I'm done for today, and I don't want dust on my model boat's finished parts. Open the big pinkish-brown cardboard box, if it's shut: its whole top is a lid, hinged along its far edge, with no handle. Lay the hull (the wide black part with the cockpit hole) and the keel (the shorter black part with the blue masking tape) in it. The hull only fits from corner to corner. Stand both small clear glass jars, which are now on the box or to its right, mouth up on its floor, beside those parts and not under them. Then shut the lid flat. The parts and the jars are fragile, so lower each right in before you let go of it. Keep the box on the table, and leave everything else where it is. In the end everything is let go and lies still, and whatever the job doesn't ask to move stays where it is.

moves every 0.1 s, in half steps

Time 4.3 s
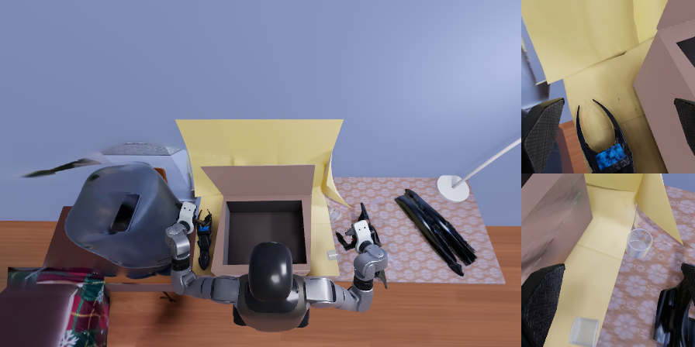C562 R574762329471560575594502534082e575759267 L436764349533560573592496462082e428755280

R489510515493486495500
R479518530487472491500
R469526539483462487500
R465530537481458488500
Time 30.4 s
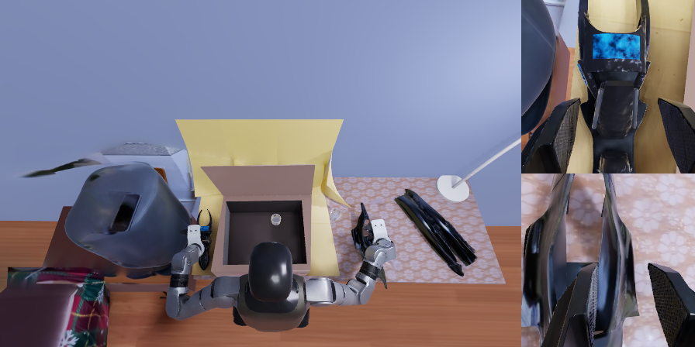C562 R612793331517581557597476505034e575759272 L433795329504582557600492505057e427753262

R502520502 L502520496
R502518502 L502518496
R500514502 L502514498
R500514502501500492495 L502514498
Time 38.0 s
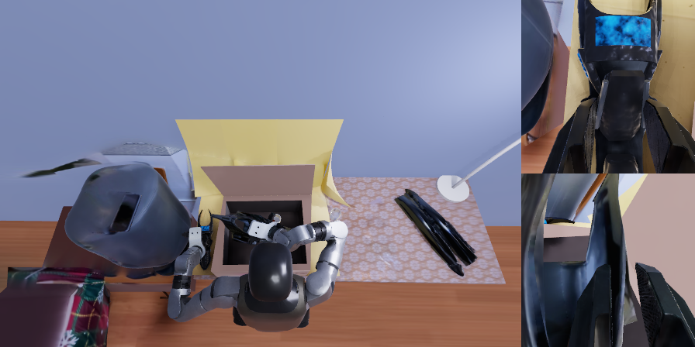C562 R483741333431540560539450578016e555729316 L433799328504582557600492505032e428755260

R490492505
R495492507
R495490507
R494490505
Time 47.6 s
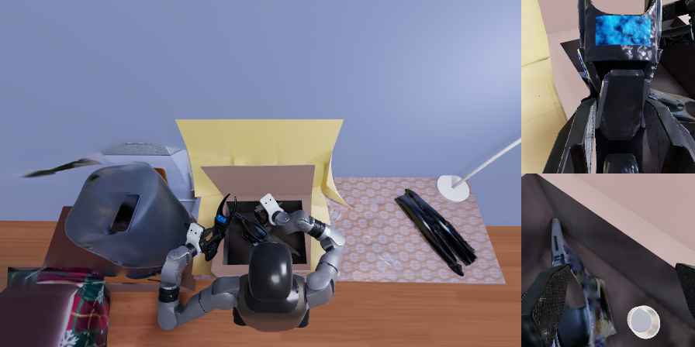C562 R495765352452564560578501562073e557745311 L456749324559548566580477445032e425742255

R559484505497508514500 L546470500517518490490
R579486505495512516500 L558466501519522486490
R548484502499506514500e534512471 L540474502515516491490
R546484500499506512500e528512471 L542480502513516491490
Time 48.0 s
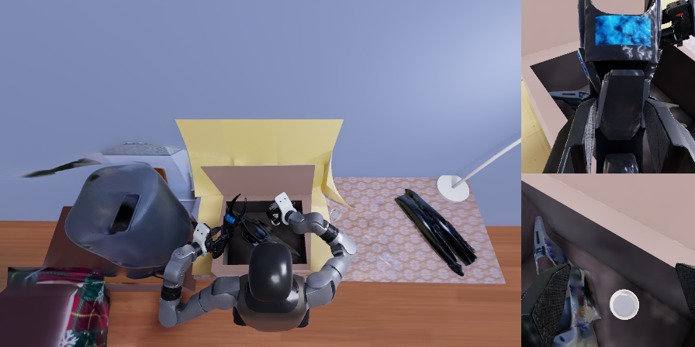C562 R506764352450562561581508558073e566746305 L464746323568540562573477435032e425744257

R561486505499510510500 L550482502515518491490
R583486511499516510500 L562482500517524488490e500522526
R553488505499510508500 L542486500513516491490e500518520
R553486505501510508500 L544504502509516493490
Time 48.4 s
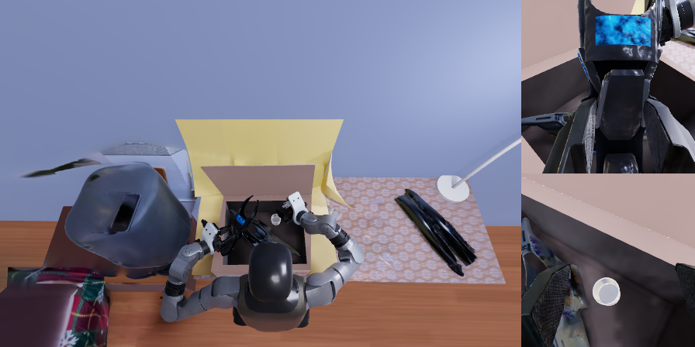C562 R517763353452560564585513552073e572746299 L473745323577532555563478425032e425747261

R565488506501514506500 L551520504508518497490
R585490508499520506500 L565524504512524499490
R553486507501512506500e514504477 L545516504510516499490
R555490509501514506500e510508477 L539530505506516501490
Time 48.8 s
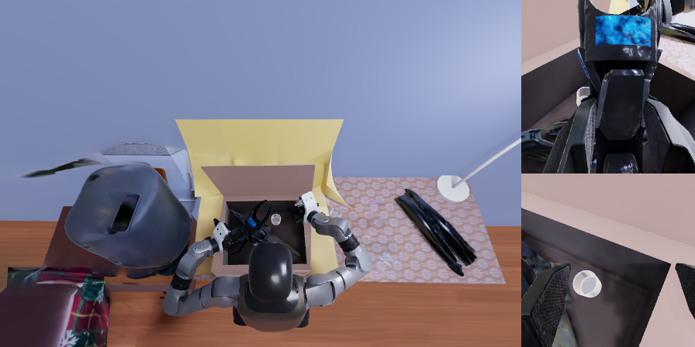C562 R528763354455560567588517544074e576746293 L482750323583530547553481417032e425750265

R569496508500518502500 L539546505505518508490
R591502508498524500500 L549558504505524510490
R561496509500518502500 L532540503503516508490
R559500507500518502500 L526540502503516510490
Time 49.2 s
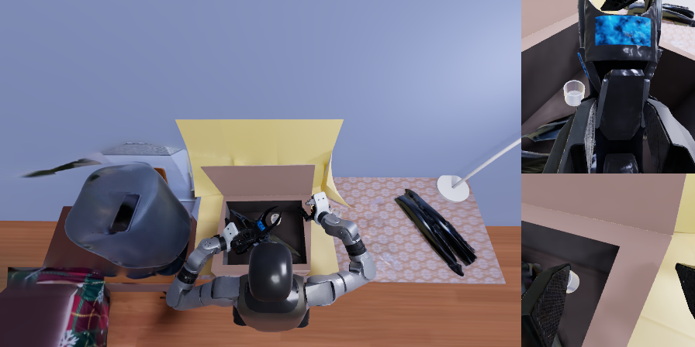C562 R539764354462560570592518534074e578746288 L489759323586534537544483412032e426753270

R569508504500520500500 L526546502503518514490
R587514502498526496500e509508469 L532556501503522516490
R561504505500518498500e503510484 L522540500503516512490
R558512501498518496500 L510518501503508506490
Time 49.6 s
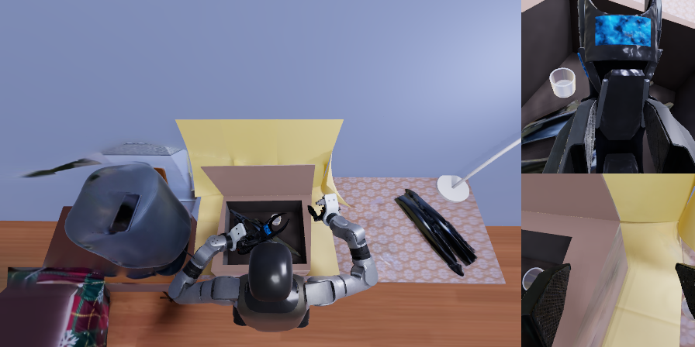C562 R550766355471562573596517523074e580747284 L493767322587542527536486408032e427754274

R568526494493520493500 L502498502
R580536491489524491500 L502492504506500497490
R556520497493516493500 L501490506506500497490
R550528494491514491500 L501490506506500499490e492486503
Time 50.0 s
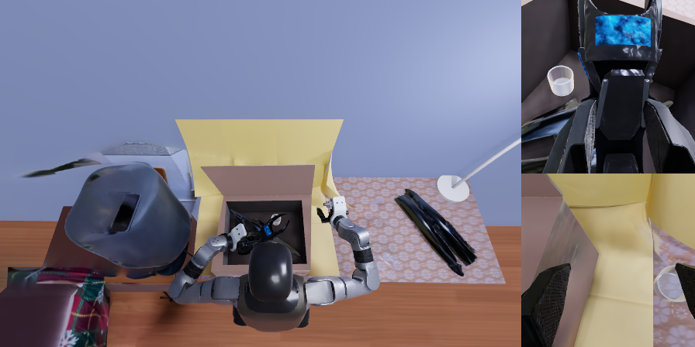C562 R560772353481567572598514512074e580747281 L493768322587542527536486408032e427754274

R553540489487516487500 L500490504e492484503
R559550485485518485500 L502490504506500497490
R545536488487512487500 L504488504506500495490
R537532491489510489500 L502488504504502496490
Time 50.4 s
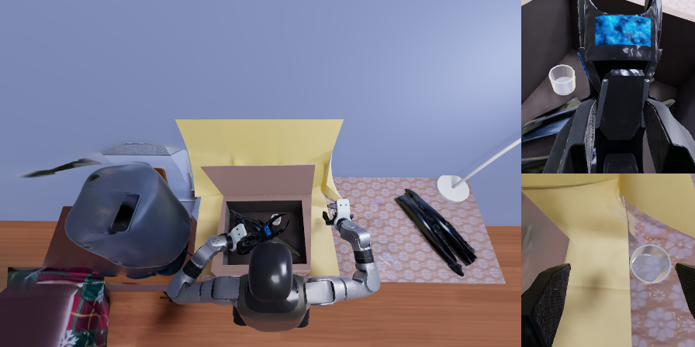C562 R567778351491573568600509504074e580748280 L493768322586543527536487408032e426753274

R531530491489508491500 L502488504
R529530491489508491500 L502488504
R526526494491506493500 L504488504506500497490
R522520496491506495500 L504488504506500497490
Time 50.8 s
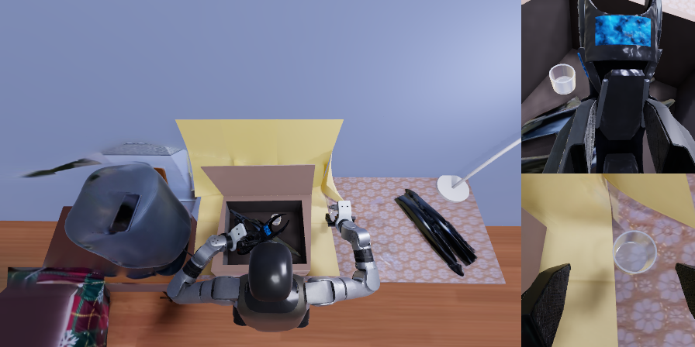C562 R572784350497577564600504500074e580748280 L493768322586543527536487408032e426753274

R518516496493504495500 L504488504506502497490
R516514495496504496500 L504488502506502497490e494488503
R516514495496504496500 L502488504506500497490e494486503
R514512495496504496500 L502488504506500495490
